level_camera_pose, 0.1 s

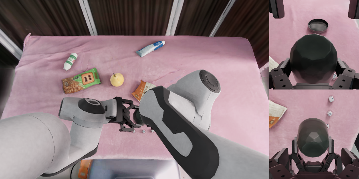R 43 673 171, -42 91 -2, 4 0 -100, 85. L 7 744 173, 81 58 3, 4 0 -100, 68. Camera 851, -1 93 38, 100 1 0
R511668293458591498504500400085 L502686293581558503504500400068

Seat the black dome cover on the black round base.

L502685292582557503504500400055
